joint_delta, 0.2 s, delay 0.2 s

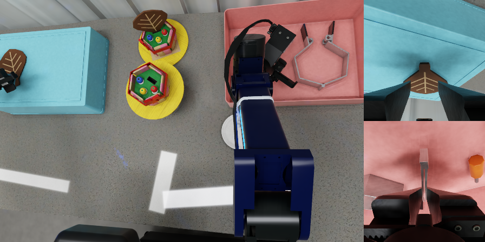R joints 1 148 100 -4 28 30, 583 -304 31, 53 -41 -74, 62 78 0, 6. L joints 18 127 88 -16 0 -1, 514 422 136, 53 18 -83, -33 95 -1, 39. Camera 322 -210 726, 13 21 -97, 3 -98 -21

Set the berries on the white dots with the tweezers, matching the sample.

R498513500520506493494 L500500500500500500501
